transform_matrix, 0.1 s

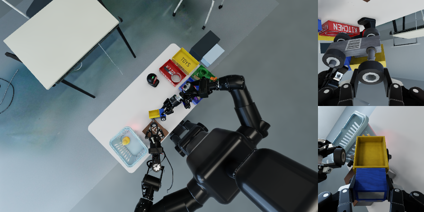R 394 24 216, 9 85 -52, 61 -46 -64, 47. L 364 140 235, 72 -60 -35, 66 74 9, 41. Camera 385 66 1047, 7 -7 -100, -71 -71 0
right matrix: 0.787 0.611 0.088 0.394 0.262 -0.460 0.848 0.024 0.559 -0.644 -0.522 0.216; gripper: 0.047
left matrix: -0.203 0.663 0.720 0.364 0.298 0.743 -0.600 0.140 -0.933 0.093 -0.349 0.235; gripper: 0.041

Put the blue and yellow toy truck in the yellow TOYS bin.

right matrix: 0.789 0.608 0.090 0.395 0.258 -0.460 0.849 0.023 0.558 -0.647 -0.520 0.215; gripper: 0.001
left matrix: -0.199 0.661 0.723 0.367 0.294 0.744 -0.600 0.137 -0.935 0.093 -0.342 0.233; gripper: 0.000
